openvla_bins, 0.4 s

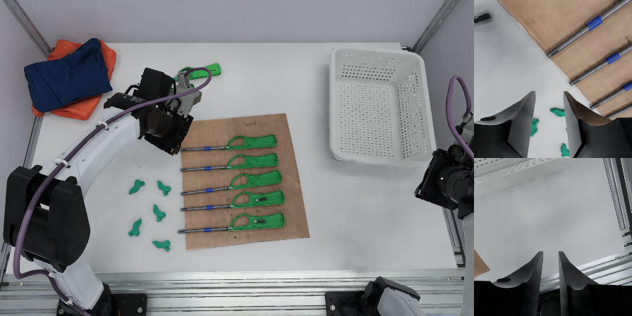R 399 70 721, 18 -7 98, 92 36 -15, 20. L -170 -29 873, 22 10 97, 83 50 -24, 28. Camera 870, 1 -39 -92

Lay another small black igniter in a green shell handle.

128 128 128 128 128 128 52 68 98 147 127 101 72 82
